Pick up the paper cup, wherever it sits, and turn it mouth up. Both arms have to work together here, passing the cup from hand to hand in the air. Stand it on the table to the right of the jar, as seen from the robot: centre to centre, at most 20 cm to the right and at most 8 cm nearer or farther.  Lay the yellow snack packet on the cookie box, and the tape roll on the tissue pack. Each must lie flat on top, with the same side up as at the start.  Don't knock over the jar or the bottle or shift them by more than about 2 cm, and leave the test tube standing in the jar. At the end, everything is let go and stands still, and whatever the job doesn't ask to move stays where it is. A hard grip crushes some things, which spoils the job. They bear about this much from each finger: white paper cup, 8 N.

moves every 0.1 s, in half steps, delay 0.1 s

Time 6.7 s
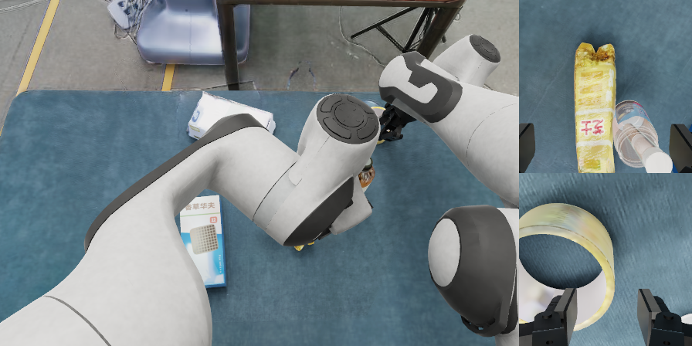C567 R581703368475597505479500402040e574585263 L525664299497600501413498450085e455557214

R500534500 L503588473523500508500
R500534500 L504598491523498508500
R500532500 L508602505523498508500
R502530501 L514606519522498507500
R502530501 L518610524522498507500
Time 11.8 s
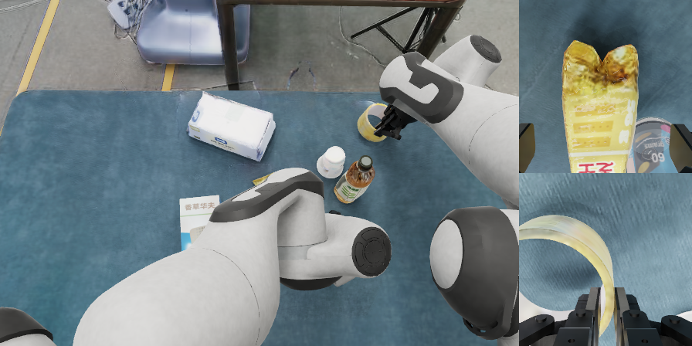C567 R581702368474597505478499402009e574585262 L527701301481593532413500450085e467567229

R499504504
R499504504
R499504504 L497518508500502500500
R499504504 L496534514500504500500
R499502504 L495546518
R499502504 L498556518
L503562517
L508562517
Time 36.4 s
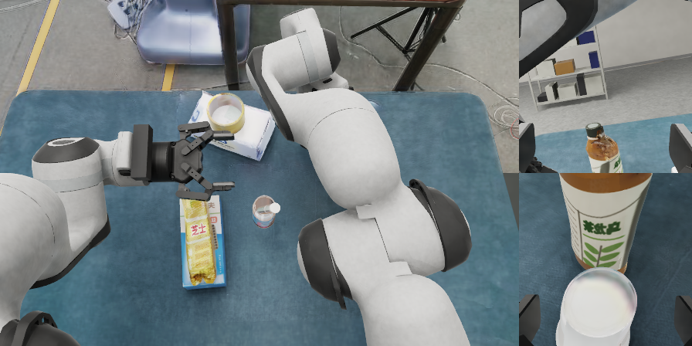C567 R549697347534573440414497448085e543616275 L492645319600500504504518402085e450564232

R529528495487496487500
R528526497492496490500e508552510
R526522500495496492500e506536506
R524518499497496493500
R522516500497496493500
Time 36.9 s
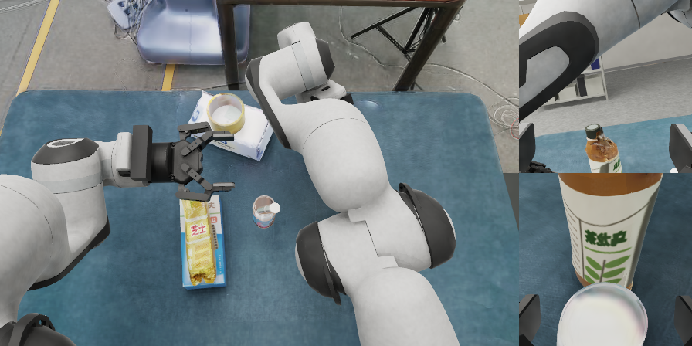C567 R552701344538566435415498448085e543624276 L492645318600500504504517402085e450564232

R518518498499496494500
R519522496499496494500
R519524496501496496500
R518522495501496496500
R514514497501496496500
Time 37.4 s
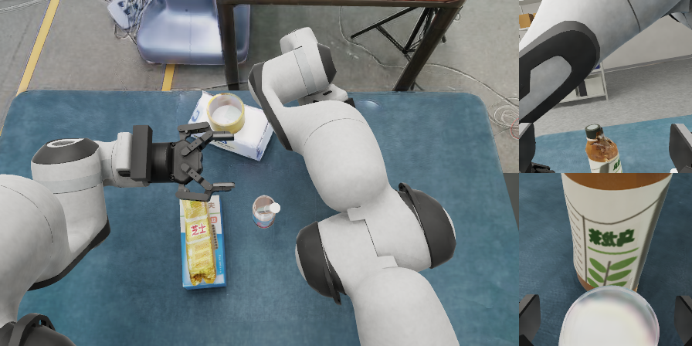C567 R554704343538565434415498448085e543624276 L492645318600500504504517402085e450564232

R512504500501496496500
R509500504502496494500
R508498505503496495500
R508498505503496495500
R508500505503496495500
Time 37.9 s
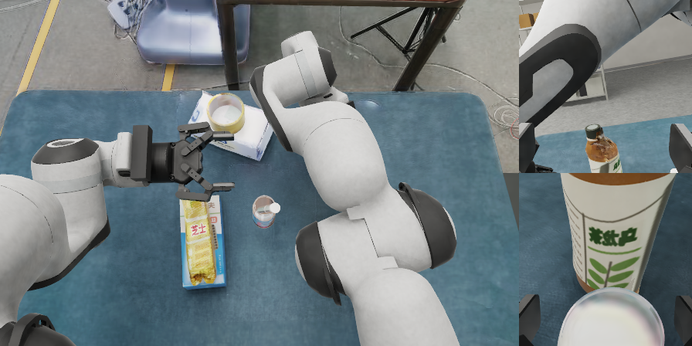C567 R555705342538564434415498448085e543623276 L492645318600500504504517402085e450564232

R507500504
R503502502
hold
hold
hold
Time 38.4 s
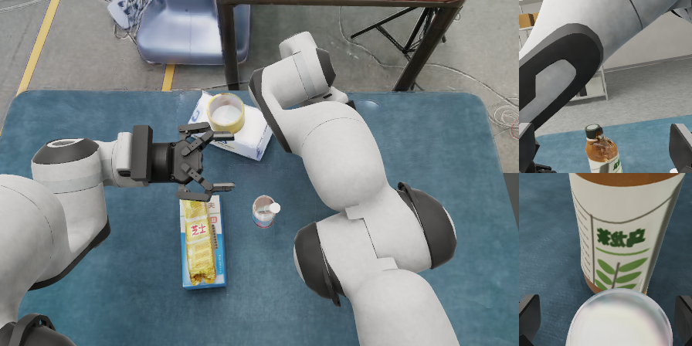C567 R556705342541564435416500446085e543622276 L492645318600500504504517402085e450564232

hold
hold
R500500500500500500465
R500500500500500500465
R500500500500500500465
R498500499500500500480
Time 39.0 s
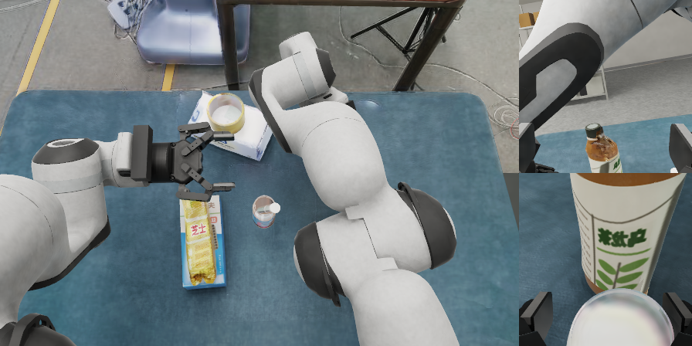C567 R556705342541564435416500446055e543622276 L492645318600500504504517402085e450564232

R498500499500500500495
hold
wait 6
R496482507
R491462513
R488440518501502503500
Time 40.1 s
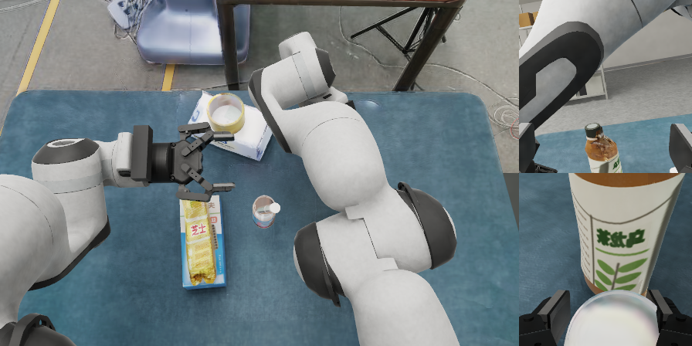C567 R555704342541564435416500446050e543622275 L492645318600500504504517402085e450564232

R484424521499502504500
R483416515498500518500
R483416508496500531500
R480418494497500546500
R476416482496502554500
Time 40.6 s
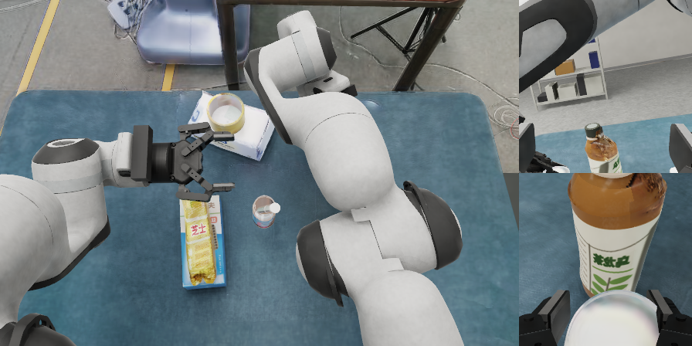C567 R552692345538567436416496445050e544618275 L492645318600500504504517402085e450564232

R471418467494502561500
R466422461493502562500
R460430455495502563500
R455436452496502562500
R452442449496500562500
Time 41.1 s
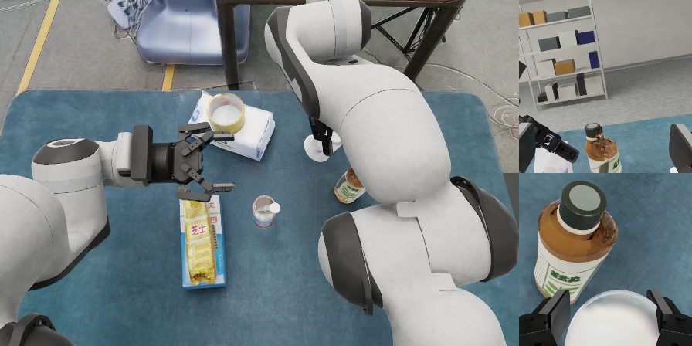C567 R546677341514574434422467446050e549602271 L492645318600500504504517402085e450564232

R451444447496500562500
R451446447497500560500
R452446449498502561500
R452446449498502561500
R453444451500502562500
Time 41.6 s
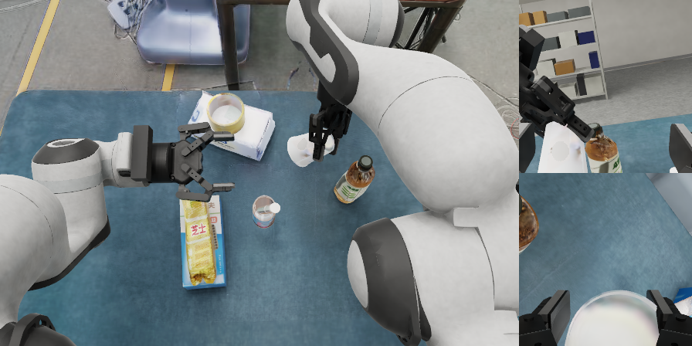C567 R537667331489573432438442448050e554587264 L492645318600500504504517402085e450564232

R454442453500502562500
R453440455500504562500
R455440456500504562500
R455440459500504562500
R457438460500504562500
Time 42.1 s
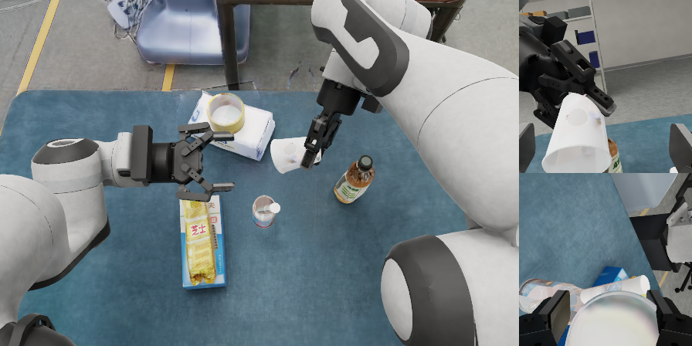C567 R527657321465563431461423449050e559578257 L492645318600500504504517402085e450564232

R461440465501502558500
R471448474500502548500
R479452481502502542500
R483454486502502537500
R487456491503504535500
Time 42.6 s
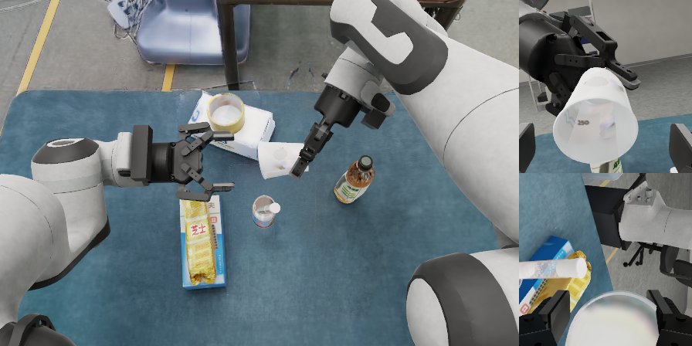C567 R519650314450551430483415451050e562573251 L492645318600500504504517402085e450564232

R489460495503504533500
R493462500502504530500
R494466501501504527500
R495466504501504524500
R497466505501502524500
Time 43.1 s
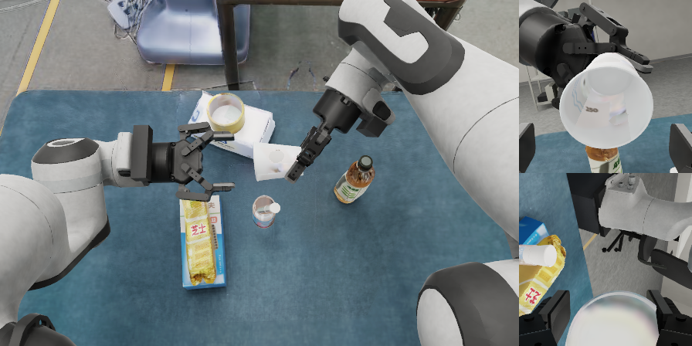C567 R516646311444544430493413451050e563571249 L492645318600500504504517402085e450564232

R497466505502502525500
R499468509503504521500
R502474511503504517500
R506476513505504515500
R506478516503504514500
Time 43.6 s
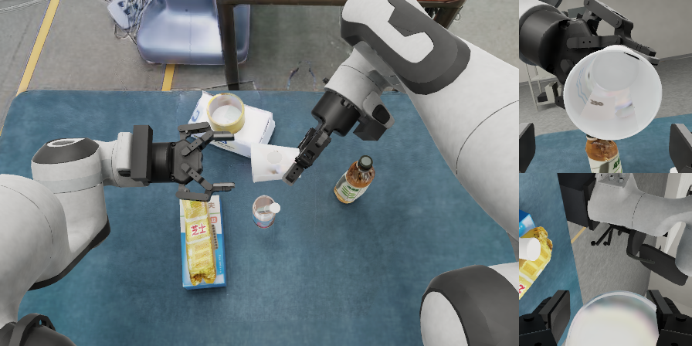C567 R515644309442540429498412452050e563570249 L492645318600500504504517402085e450564232

R505478518503504514500
R505480518503504514500
R506482516502502511500
R507488512503502507500
R503492509
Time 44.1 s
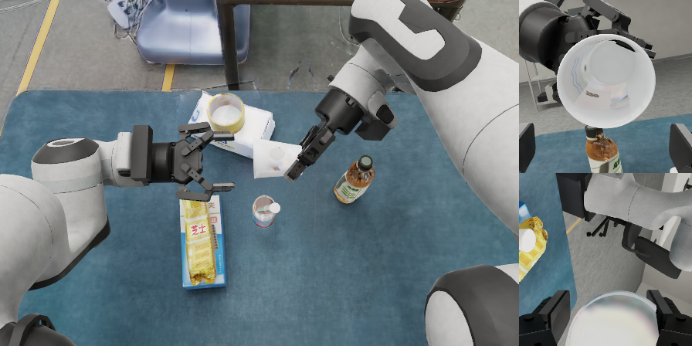C567 R515642310439538431502413451050e564570248 L492645318600500504504517402085e450564232

R500496507
R498500503
R496502502
R497504501
R497504501
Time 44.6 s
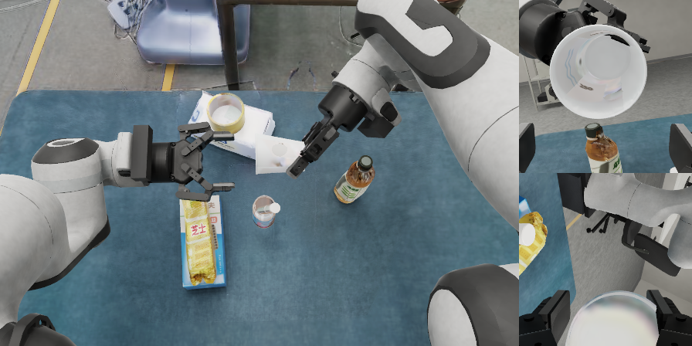C567 R516641311438538431502413450050e564570248 L492645318600500504504517402085e450564232

R497504501
R499504502
R501504503
R501504503
R502504504
R503504502
R502504504
R503504502
R502502501
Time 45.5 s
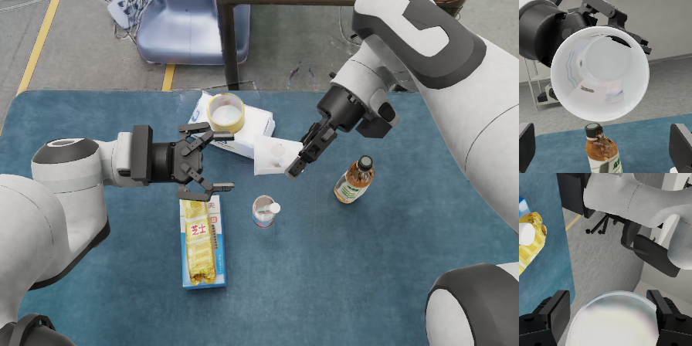C567 R515641311438538431503413450050e564570249 L492645318600500504504517402085e450564232

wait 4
L516500501
L529500502
L544502505
L553500511
L558498514
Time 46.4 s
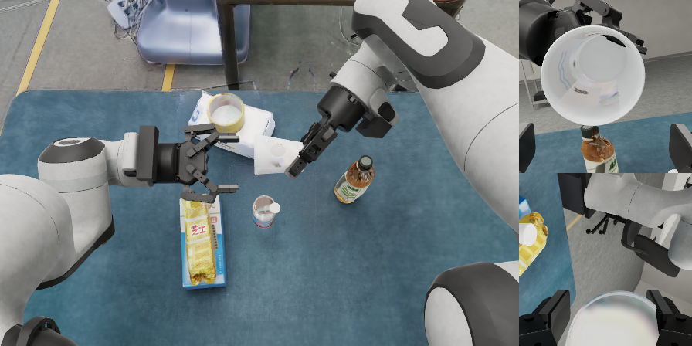C567 R515641311438538431502413450050e564571249 L497646317600502502502518402085e451564232

L557494518499494497500
L550486518499492494500
L544478517499492494500
L532468514499492494500
L525462514497492493500
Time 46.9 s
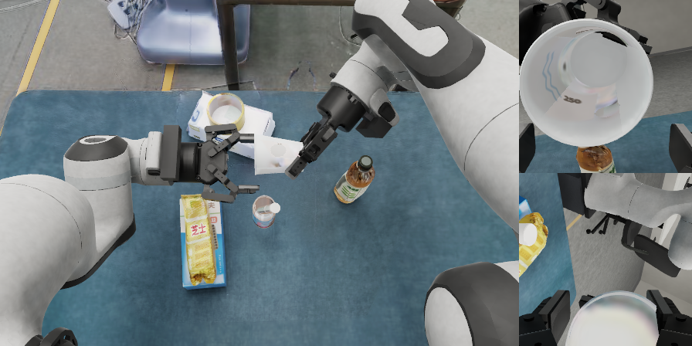C567 R515641311438538431502413450050e564571249 L505646318600503501500519402085e453564231

L518458512496492495500
L518456509494492494500
L519458508494492494500
L521458504494492494500
L517468504494492494500
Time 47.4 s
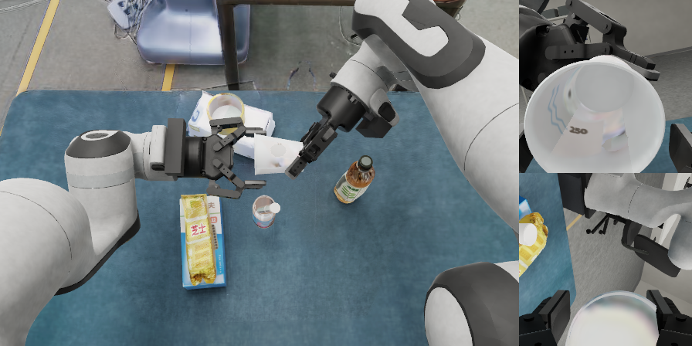C567 R515641311438538431502413450050e564571249 L508640318600502501501520402085e451562227

L512478503494492494500
L508486503494492494500
L505492503493492496500
L505494503493492496500
L506492502493492496500
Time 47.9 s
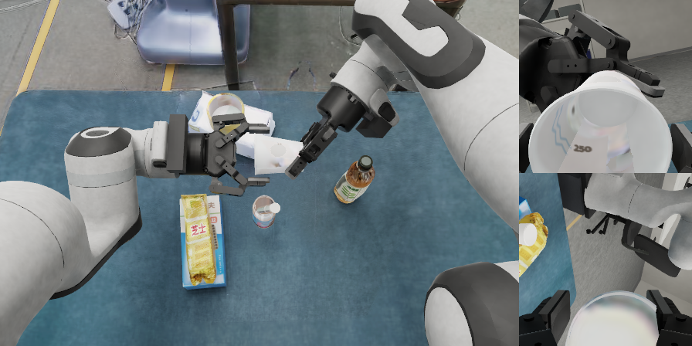C567 R515641311438538431502413450050e564571249 L508639319600503501501520402085e450561226

L504490501494494494484
L503492499496494495484
L498494499498496496485
L497496501
L494498501
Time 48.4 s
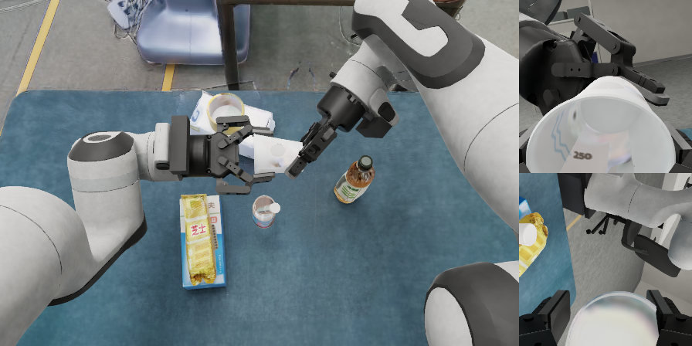C567 R515641311438538431502413450050e564571249 L510638318600500505504517402069e450560225

L496498502
L498500503
L498500503
L498500503
L498500503
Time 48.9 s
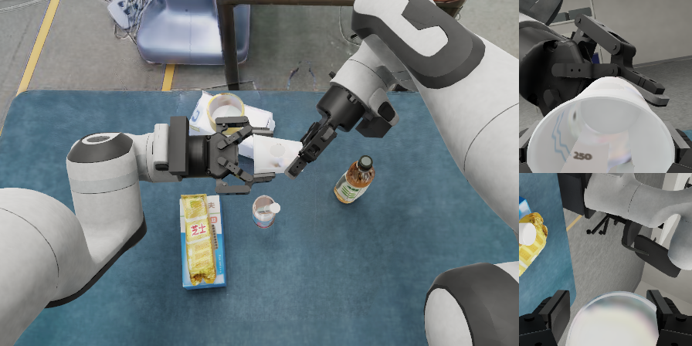C567 R515641311438538431502413450050e564571249 L509638318600500505505517402069e449560224

L498500503
L498500503
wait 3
R502500501500500500535
R502500501500500500535
R502500501500500500534
R500500500500500500523 L506500499
R497498501499500502511 L508500498
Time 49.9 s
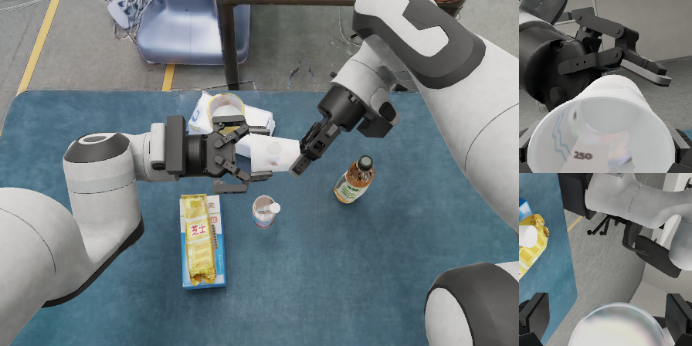C567 R516641311438538431502413450079e564571249 L508638319600500506506517402069e449560225

L509500497
L507502497
L507502497
L504504498
hold
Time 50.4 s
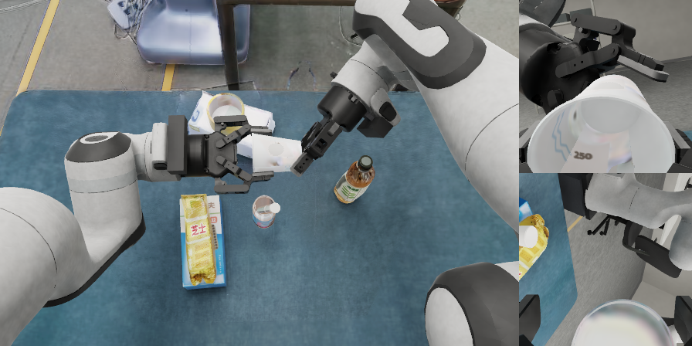C567 R516641311438538431502413450085e564571249 L509637319600500505505517402069e449560224

hold
L499504502
R516494513 L499504502
R534488525 L499504502
R561482535503500499500 L486504500
R584480543506500494500 L472506499501500503500
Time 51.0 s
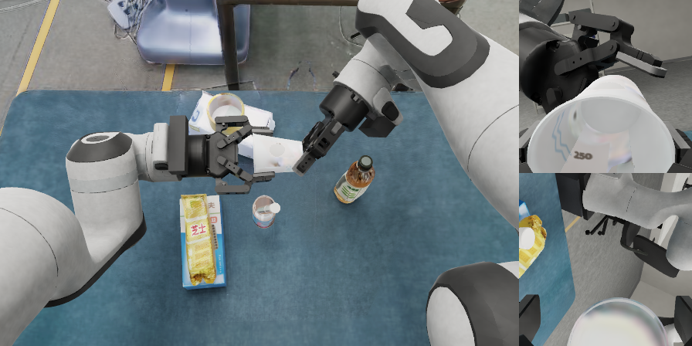C567 R517640311438537431502413451085e565571249 L509637319600500505505517402069e449560224

R592486546507498493500 L462506499
R597498523517498485500 L484520492499502516500
R594510502523496479500 L508534481499504531500
R577514488525494480500 L520534480498504532500
R572514470530494476500 L540532476499502538500
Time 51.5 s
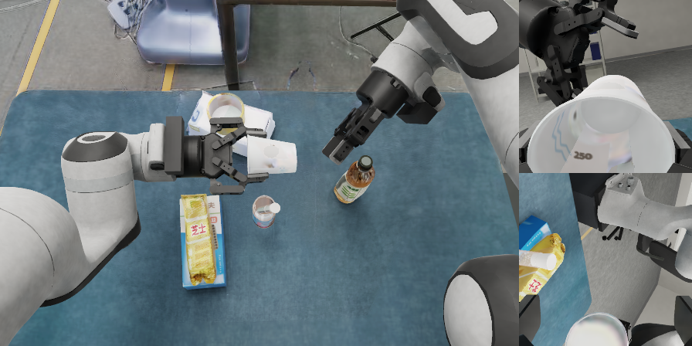C567 R534638315440546434495416446085e568570248 L507641319600507506504517402069e449560224

R573514457536496474500 L549530472499502542500
R561512458531498478500 L539522473499502538500
R564512449534498477500 L540524469500502540500
R572514444535498475500 L538530467499502542500
R561516454530496479500 L527526470500500536500
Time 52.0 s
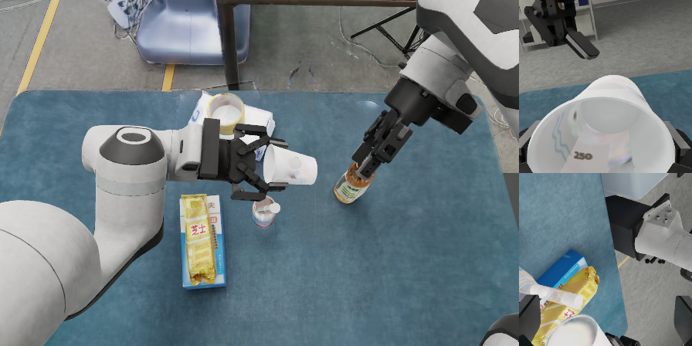C567 R546639310449564443484428433085e569563236 L517649317595530504500516401069e450558219

R566516450531496478500 L532528469499500538500
R572518449535496475500 L534534470500500543500
R561518458531496478500 L523528472500500536500
R564516453532496476500 L527530473501502539500
R572514449536494474500 L525536476502502542500
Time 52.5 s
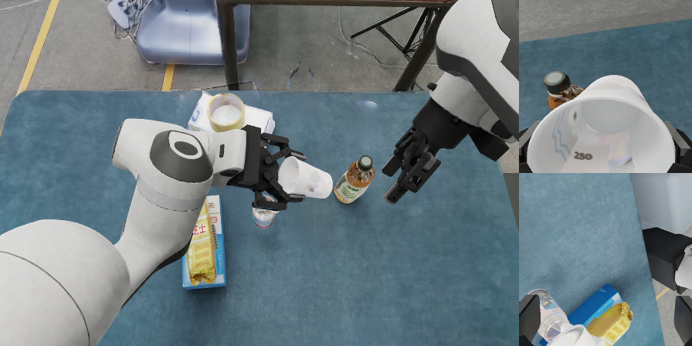C567 R558641303460580455474443422085e568556219 L525656314586551504496514401069e451557216

R561512458531494478500 L518530483502500537500
R566510454534494477500 L521534485503500540500
R572512452535494475500 L522542488503500543500
R564512461530494479500 L516536494502500537500
R570510455531496478500 L517546499503500540500
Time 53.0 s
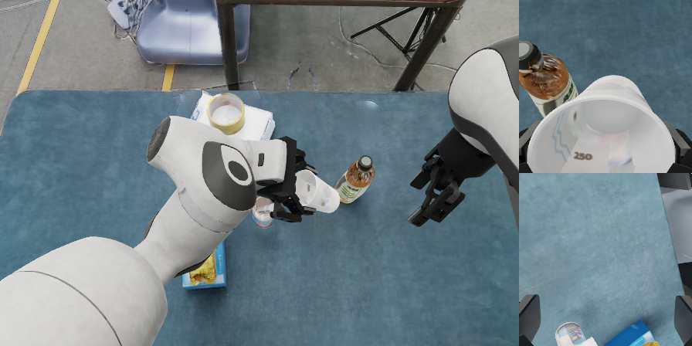C567 R570643296474592469467462414085e568553201 L531664309572569502492511401069e454557214

R577510452534496474500 L516558501502500544500
R566508462531494478500 L510552507504500538500
R569508457532494476500 L514560507504500541500
R574508453536494474500 L516568508504500545500
R559506464529494478500 L510552511505500537500
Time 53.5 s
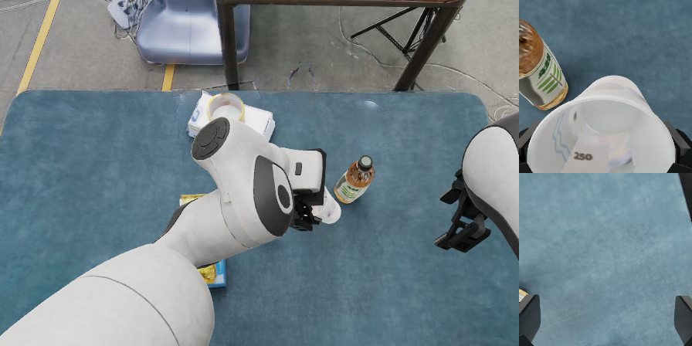C567 R582645289488598485463481409085e567554184 L534673307554584500490507401069e461559216

R550504468525496483500 L516558513505500539500
R545502472524494485500 L517564511505502544500
R534500484518494488500 L517574511505502551500
R524500492513494492500e485512464 L524578511506502554500
R516498498508494495500 L523578513505502551500
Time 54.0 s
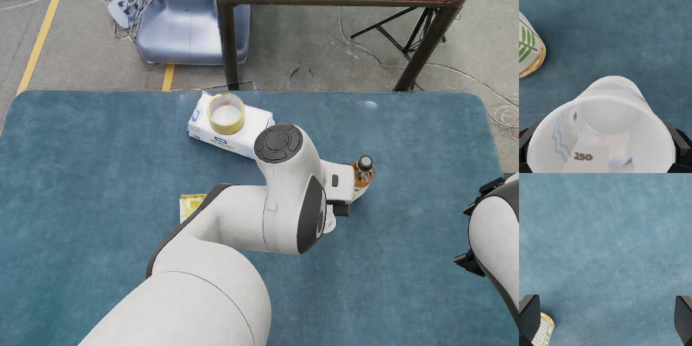C567 R590646283498600497461496408085e565558171 L537686305529596499488503401069e471564219

R512496503508494495500 L520572513503502547500
R511496505505494496500 L512550518504502534500
R508496505505494496500 L506538520505502525500
R508496503505496496500 L499530521504502519500
R504498501 L494516517503502514500
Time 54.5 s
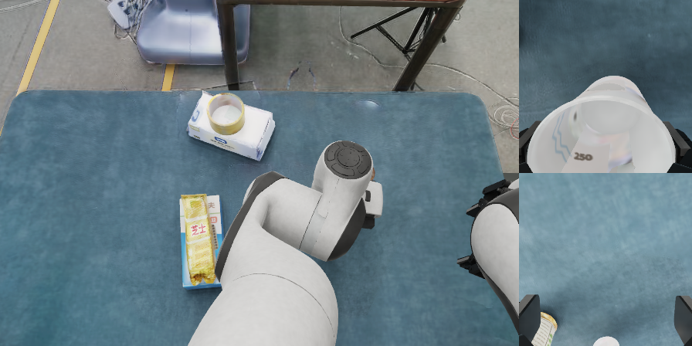C567 R591646283498600499463498407085e564558170 L541699304506600499487500401069e484572221

L495514516502502511500
L496512514503502507500
L497512512503502507500
L497506512504502505500
L500506512504502505500
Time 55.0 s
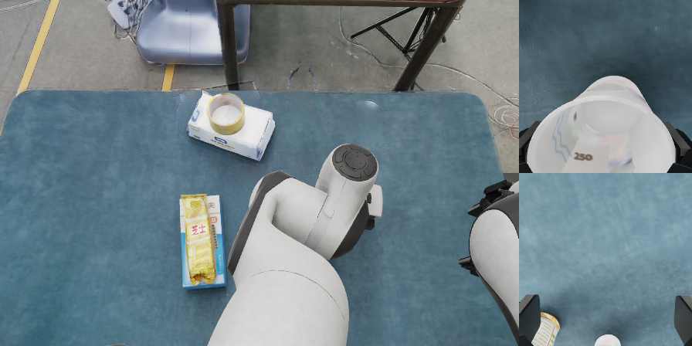C567 R591646283500600500463500407085e563559168 L540703305502600498488499401069e487575223

L500508512
L500510512
L502512511
L502508511
L504502512
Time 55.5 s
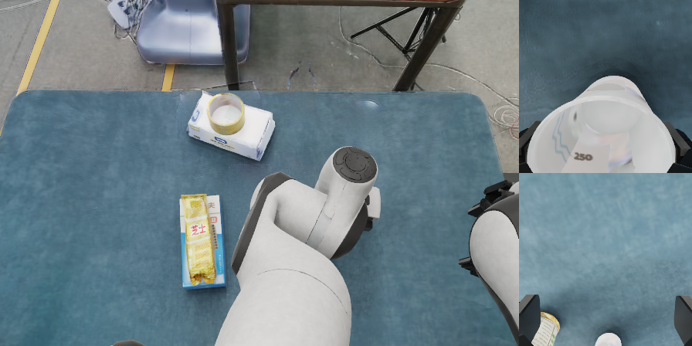C567 R591646283500600500463500407085e563559168 L539706305500600498487498401069e489576223

L506498513
L506494513
L506494513
L504494512
L502496508
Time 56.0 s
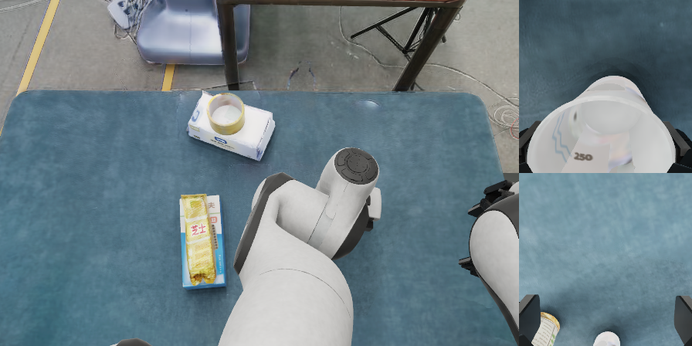C567 R591646283500600500463500407085e563559168 L540706306500600499487499401069e489577224

L498498506
hold
hold
hold
hold
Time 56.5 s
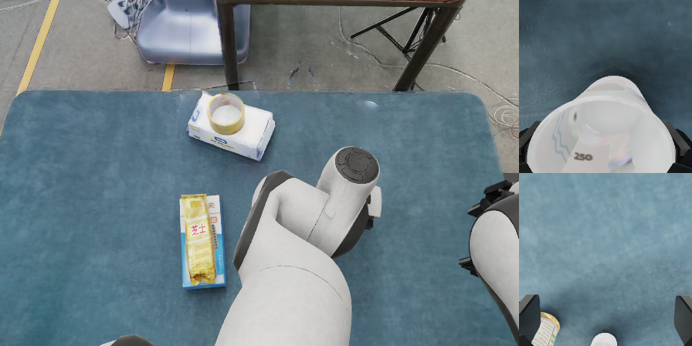C567 R591646283500600500463500407085e563559168 L540706307500600500487500401069e489577224

hold
L499498497500500500516
L499498497500500500516
L499498497500500500515
hold
hold
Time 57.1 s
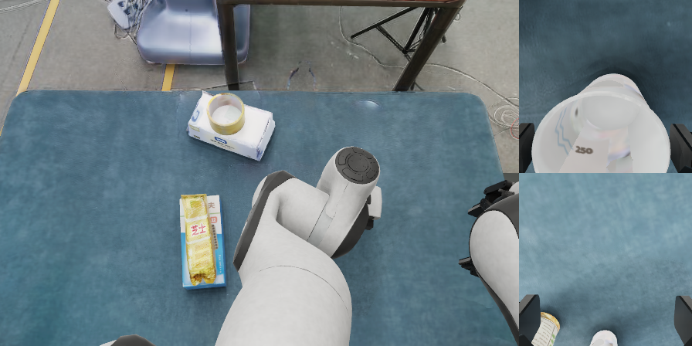C567 R591646283500600500463500407085e563559168 L540706307500600500487500401085e489577224

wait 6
L499474497
L499450497
L499412497
L496380495
L493378493
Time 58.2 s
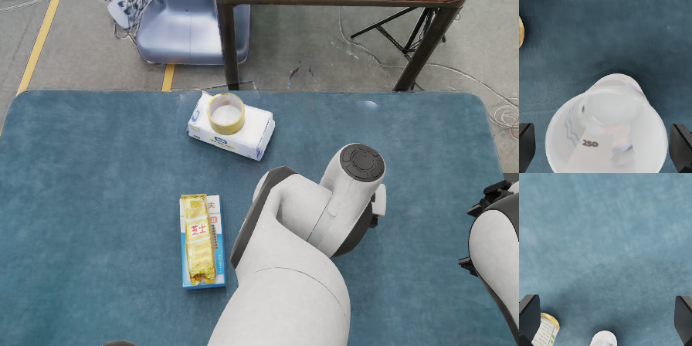C567 R591646283500600500463500407085e563559169 L541700307500600502486502401085e486574223

L491390492
L491430492
L493468493
L492496495
L492510495
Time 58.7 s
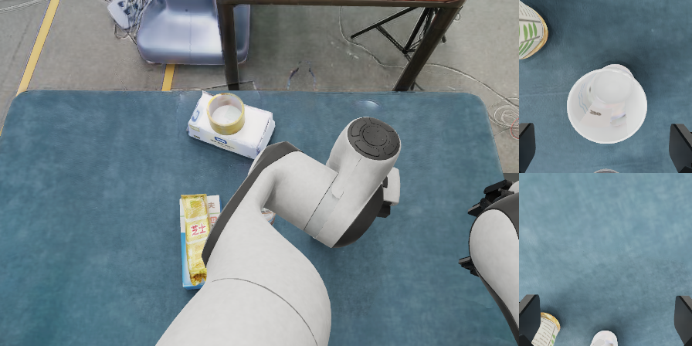C567 R591646283500600500463500407085e563559169 L541683307502600502487502401085e478567219

L492512495
L493512496
L494510498
L496506499
L499504502
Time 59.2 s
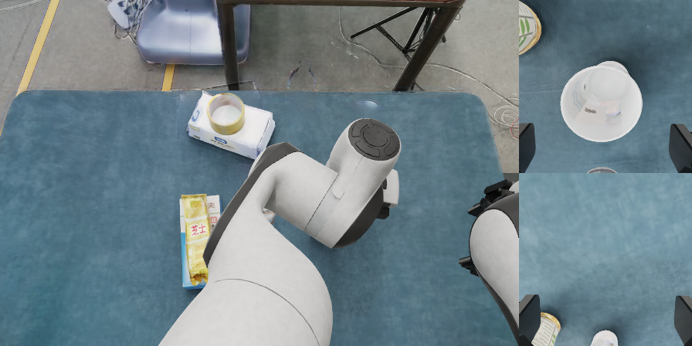C567 R591646283500600500463500407085e563559169 L540684306500600500487500401085e479568219

hold
hold
L503496502
L503496502
L503496502
L503496502
L502496501
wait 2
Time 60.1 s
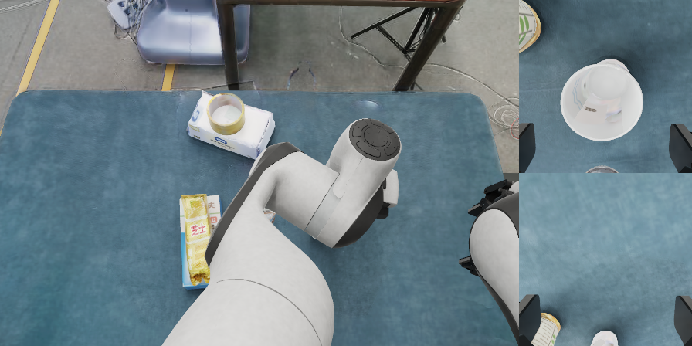C567 R591646283500600500463500407085e563559169 L540684307499600501487500401085e479568219

hold
hold
hold
hold
hold
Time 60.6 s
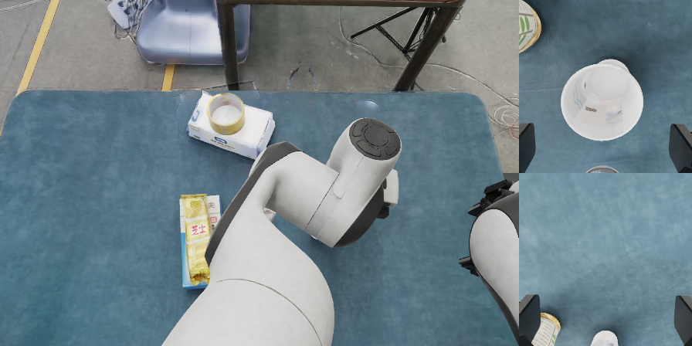C567 R591646283500600500463500407085e563559169 L540684307499600500487500401085e479568219

hold
hold
hold
hold
hold
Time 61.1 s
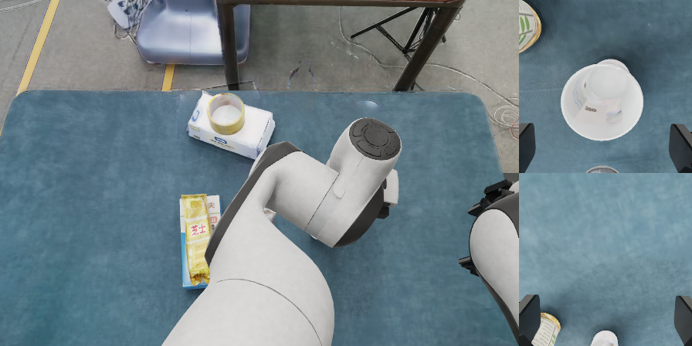C567 R591646283500600500463500407085e563559169 L540684307499600500487500401085e479568219

hold
hold
hold
hold
hold
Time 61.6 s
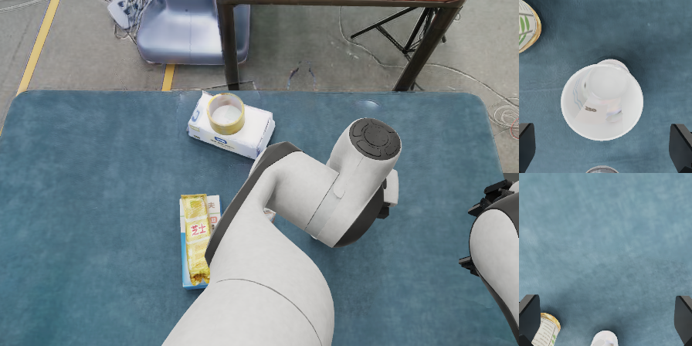C567 R591646283500600500463500407085e563559169 L540684307499600500487500401085e479568219

done
